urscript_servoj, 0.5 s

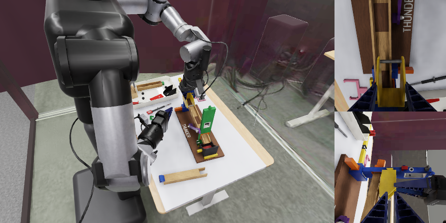R joints -1 -33 67 -84 136 42 -29, 250 -1 143, 70 70 -8, 7 5 100, 12. L joints -87 28 -90 -79 82 69 112, 367 30 152, 0 1 -100, -99 12 0, 42. Camera -19 -605 821, 26 64 -72, 92 -38 0
servoj([-0.0130, -0.5780, 1.1655, -1.4672, 2.3704, 0.7403, -0.5067]) # right
rq_move(226) # right
servoj([-1.5215, 0.4901, -1.5770, -1.3851, 1.4358, 1.2096, 1.9548]) # left
rq_move(150) # left

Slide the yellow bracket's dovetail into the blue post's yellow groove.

servoj([-1.5224, 0.4657, -1.5680, -1.3055, 1.4545, 1.2108, 2.0125]) # left
rq_move(255) # left
